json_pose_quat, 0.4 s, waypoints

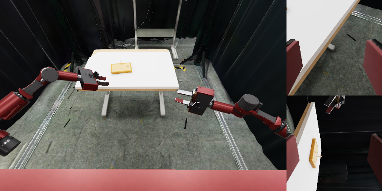R 533 -189 155, 34 94 0, 1 0 100, 57. L 685 240 123, 41 -75 -52, -88 -48 0, 50. Base. Head 0 48. Camera 95 0 648, 67 0 -74, 0 -100 0
{"right": {"position": [0.533, -0.189, 0.155], "rotation": [0.119, 0.126, 0.696, 0.696], "gripper": 0.057}, "left": {"position": [0.685, 0.240, 0.123], "rotation": [0.249, 0.752, -0.443, 0.419], "gripper": 0.050}, "base": [0.000, 0.000, 0.000], "head": [0.000, 0.836]}

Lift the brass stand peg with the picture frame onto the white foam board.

{"right": {"position": [0.534, -0.189, 0.155], "rotation": [0.119, 0.127, 0.696, 0.696], "gripper": 0.058}, "left": {"rotation": [0.248, 0.752, -0.443, 0.420], "gripper": 0.051}, "base": [0.019, 0.000, 0.000]}
